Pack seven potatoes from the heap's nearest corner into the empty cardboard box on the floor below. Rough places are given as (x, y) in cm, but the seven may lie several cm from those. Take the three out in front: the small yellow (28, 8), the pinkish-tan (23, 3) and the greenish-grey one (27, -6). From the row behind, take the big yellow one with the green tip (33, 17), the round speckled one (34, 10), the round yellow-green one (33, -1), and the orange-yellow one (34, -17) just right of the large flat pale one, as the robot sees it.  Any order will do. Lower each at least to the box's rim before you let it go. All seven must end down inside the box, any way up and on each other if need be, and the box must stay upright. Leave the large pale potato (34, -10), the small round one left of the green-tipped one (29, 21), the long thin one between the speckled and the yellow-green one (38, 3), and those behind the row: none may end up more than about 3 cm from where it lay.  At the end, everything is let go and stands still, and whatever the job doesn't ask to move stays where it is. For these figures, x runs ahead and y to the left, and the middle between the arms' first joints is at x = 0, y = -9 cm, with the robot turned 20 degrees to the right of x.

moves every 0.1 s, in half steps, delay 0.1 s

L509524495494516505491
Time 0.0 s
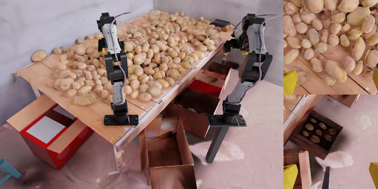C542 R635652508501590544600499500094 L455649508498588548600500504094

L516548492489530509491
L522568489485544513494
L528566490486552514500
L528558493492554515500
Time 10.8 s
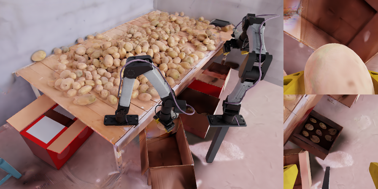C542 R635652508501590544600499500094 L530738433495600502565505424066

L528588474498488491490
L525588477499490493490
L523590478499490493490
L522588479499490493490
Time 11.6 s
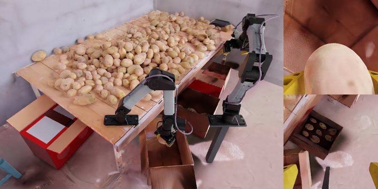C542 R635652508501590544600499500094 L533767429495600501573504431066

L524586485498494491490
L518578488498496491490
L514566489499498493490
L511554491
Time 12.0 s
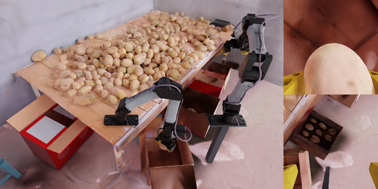C542 R635652508501590544600499500094 L535780428497600500575502434066

L508542491
L504536492
L499530493
L495528494
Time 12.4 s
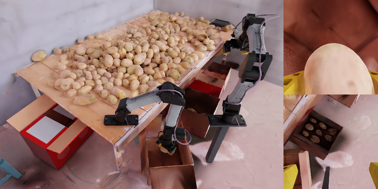C542 R635652508501590544600499500094 L537786427500600500575500434066

L492526496
L492524496
L491524495
L492524496
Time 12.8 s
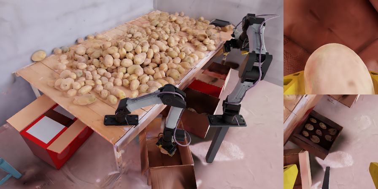C542 R635652508501590544600499500094 L537789427500600500575500434066

L491520495
L489514496
L489508496
L489506496
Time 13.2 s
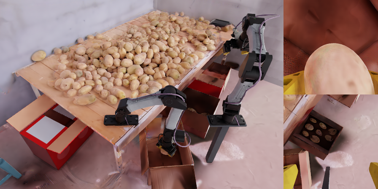C542 R635652508501590544600499500094 L538791427501600500575500434066

L487506497
L487506497
L487506497
L489504499
L493502501
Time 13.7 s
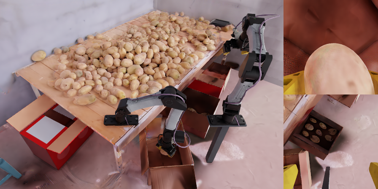C542 R635652508501590544600499500094 L537791427500600500575500433066

L496500501
L496500501
L496500501
L496500501
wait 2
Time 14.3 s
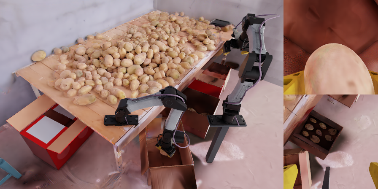C542 R635652508501590544600499500094 L536791427499600500575500434066

hold
hold
L500500503500500500514
L500500503500500500513
L500500500500500500512
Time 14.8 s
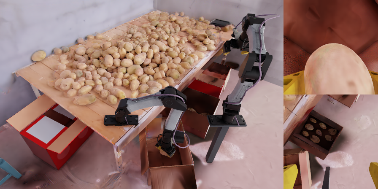C542 R635652508501590544600499500094 L536791427499600500575501434078

hold
hold
hold
L500452503
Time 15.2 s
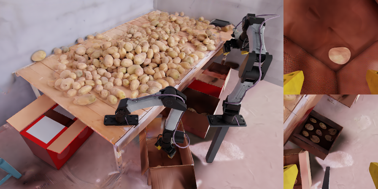C542 R635652508501590544600499500094 L536791427499600500575501434078

L500402503
L505356503499496496500
L514334504496494493500
L514338507496490493500
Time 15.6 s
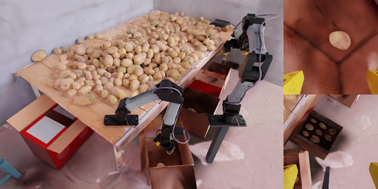C542 R635652508501590544600499500094 L536774427502600500575498434078

L490346513496488498500
L471352521496484501500
L461354525495484504500
L456354529495484504500
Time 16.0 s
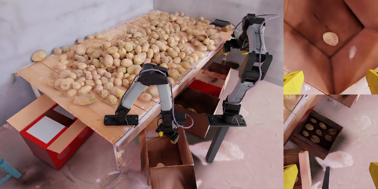C542 R635652508501590544600499500094 L537746430510599499579491439078

L452356530494486505500
L441360536492486506500
L432362540492486506500
L430364547492488506500
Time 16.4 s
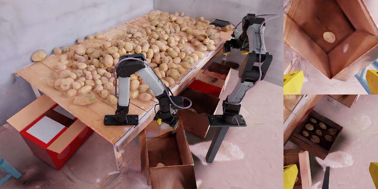C542 R635652508501590544600499500094 L531723436514599498584487447078

L434362549493490504500
L429368556491492502500
L422374559491496502500
L413388567491498502500
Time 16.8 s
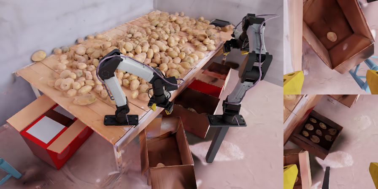C542 R635652508501590544600499500094 L524705447517599498588484456078

L407396569490500500500
L415420560492504499500
L426436548492508496500
L438448538491512495500
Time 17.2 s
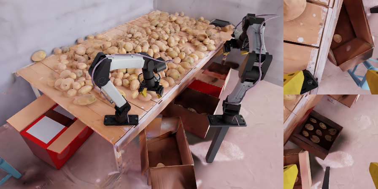C542 R635652508501590544600499500094 L511693460516599497592484464078

L443456544492510491500
L448460551495510488500
L451468551495510488500
L454476554497512490500
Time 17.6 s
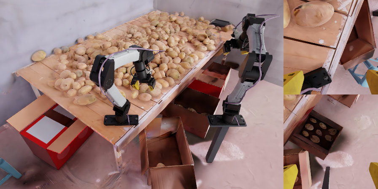C542 R635652508501590544600499500094 L500689471517598494593482469078

L456482557500510487500
L458486559501510486500
L460494562503508485500
L461498566503508485500
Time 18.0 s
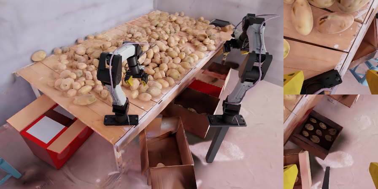C542 R635652508501590544600499500094 L491690480519598492594480472078

L462504567503506485500
L471512568507506484500
L479516562510506484500
L486516556511506485500
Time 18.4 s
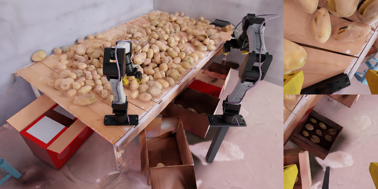C542 R635652508501590544600499500094 L483695488522597488593476474078

L491512549513504487500
L494508544511502488500
L499500537511502488500
L503500529510500490500
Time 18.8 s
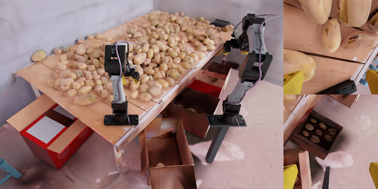C542 R635652508501590544600499500094 L480699493523596488593474474078

L508500525510500490500
L508502522510500490500
L508506516508500491500
L506510513505498491500
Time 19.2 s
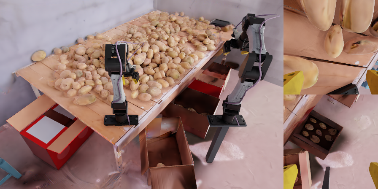C542 R635652508501590544600499500094 L480700496524597491593474473078

L506512511502498490500
L508506509502498490500
L509500508504500492500
L508496506504500492500
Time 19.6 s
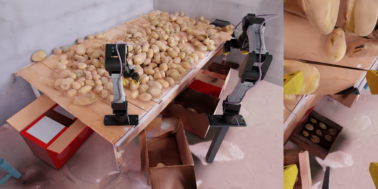C542 R635652508501590544600499500094 L480702496525596490593474473078

L508494504504500492500
L508494504504500492500
L508494504504500492500
L507494502504500492500
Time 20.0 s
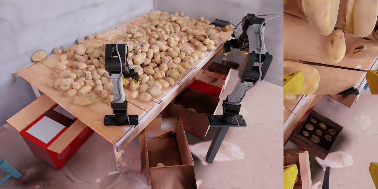C542 R635652508501590544600499500094 L481702497526596491592472473078

L504496502
L503496500
L501496502
L500496500
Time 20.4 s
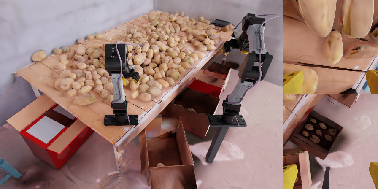C542 R635652508501590544600499500094 L481702497529595491592470473078

hold
hold
hold
hold
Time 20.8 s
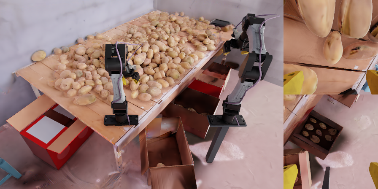C542 R635652508501590544600499500094 L481702497529595492592470473078

hold
hold
L507530499499498498479
L514556499497498497479
L520572499499496496489
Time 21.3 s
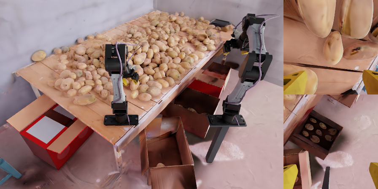C542 R635652508501590544600499500094 L481705496529595492591470473058

L519560507
L521552513
L523544515
L522542511
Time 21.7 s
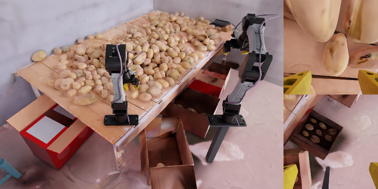C542 R635652508501590544600499500094 L484714495530595493591469474058

L519538507
L516534507
L515530506
L514528501
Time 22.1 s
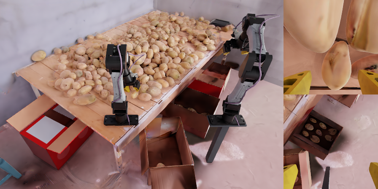C542 R635652508501590544600499500094 L485718496530595494592469474058

L514526501
L514526499
L513524500
L512518498
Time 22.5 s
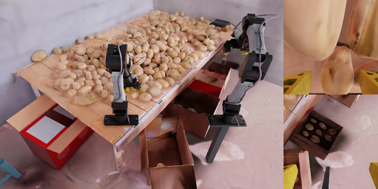C542 R635652508501590544600499500094 L486720496531595494592469474058

L510512500
L509510498
L509510498
L507510496
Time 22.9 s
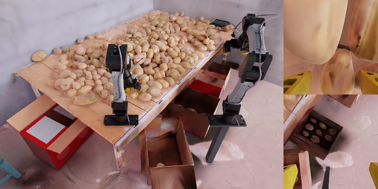C542 R635652508501590544600499500094 L486721496531595495592469474058

L507508496
L504504499
hold
hold
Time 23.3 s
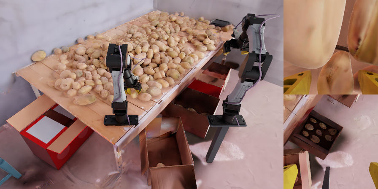C542 R635652508501590544600499500094 L487722496531595493592468475058

hold
hold
hold
L500500500500500500460
L500500500500500500460
